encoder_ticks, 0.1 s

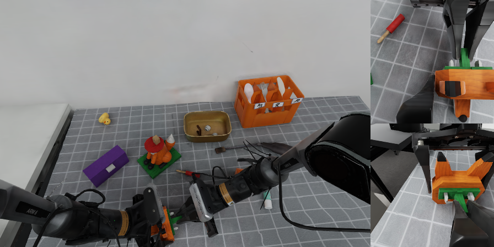R joints 41 129 -50 -77 -56 15, 184 73 41, -26 84 -48, 95 30 1, 10. L joints -20 98 -11 58 -33 -12, 170 118 36, 18 -57 -80, -96 -29 0, 82. Camera 11 42 616, 66 2 -75, -1 -100 -3
2514,3512,1473,1176,1412,2220,10,1821,3159,1920,2704,1670,1910,82

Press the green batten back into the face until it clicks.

2533,3514,1463,1189,1423,2235,0,1821,3159,1920,2704,1670,1910,41
